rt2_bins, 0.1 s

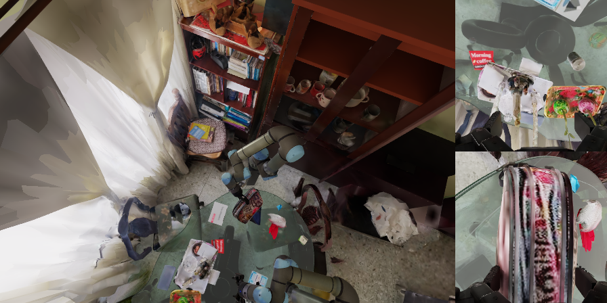R 188 -93 115, -36 49 -80, -47 64 61, 88. L 380 411 416, 44 -6 -90, 16 99 1, 88. Camera 366 152 2058, -6 -32 -94, -98 19 0

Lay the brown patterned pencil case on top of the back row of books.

0 126 131 124 128 128 128 0 128 128 128 128 128 128 0
